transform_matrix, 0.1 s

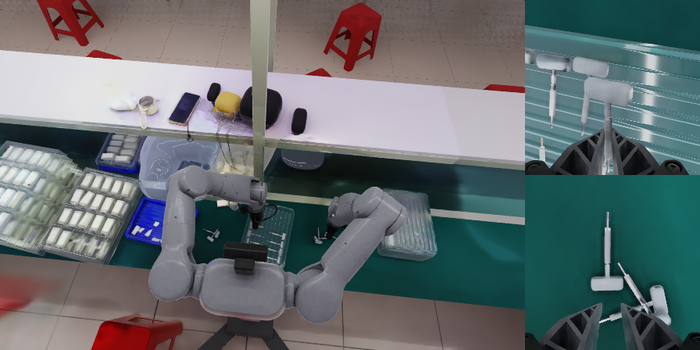R 327 -333 71, -2 0 -100, -93 37 2, 13. L 323 -11 57, -24 -10 -96, 97 0 -24, 5. Camera -106 -47 1334, 48 3 -88, 10 -100 1
right matrix: -0.369 -0.929 -0.023 0.327 -0.929 0.369 0.000 -0.333 0.008 0.021 -1.000 0.071; gripper: 0.013
left matrix: -0.020 0.970 -0.244 0.323 0.995 -0.004 -0.101 -0.011 -0.099 -0.244 -0.965 0.057; gripper: 0.005

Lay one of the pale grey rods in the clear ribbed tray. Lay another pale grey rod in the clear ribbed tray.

right matrix: -0.376 -0.927 -0.003 0.327 -0.927 0.376 0.001 -0.341 0.000 0.003 -1.000 0.071
left matrix: 0.025 0.969 -0.248 0.332 0.996 -0.046 -0.078 -0.016 -0.087 -0.245 -0.966 0.053; gripper: 0.000
